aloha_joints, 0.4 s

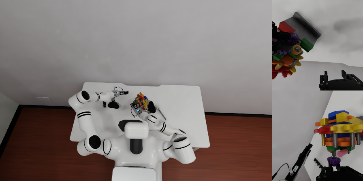R joints 30 122 49 109 1 -72 306, 381 54 197, 63 42 -65, -55 -36 -76, 15. L joints -80 -72 13 -76 -139 -4 -9, 519 124 175, 55 -36 -75, 23 93 -28, 46. Camera -157 -18 1373, 50 3 -87, 4 -100 -2
[-1.402, -1.250, 0.232, -1.330, -2.434, -0.072, -0.163, 0.74, 0.532, 2.121, 0.859, 1.910, 0.018, -1.254, 5.333, 0.24]

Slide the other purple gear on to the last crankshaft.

[-1.402, -1.250, 0.232, -1.330, -2.434, -0.072, -0.163, 0.74, 0.540, 2.101, 0.856, 1.911, 0.029, -1.251, 5.339, 0.00]
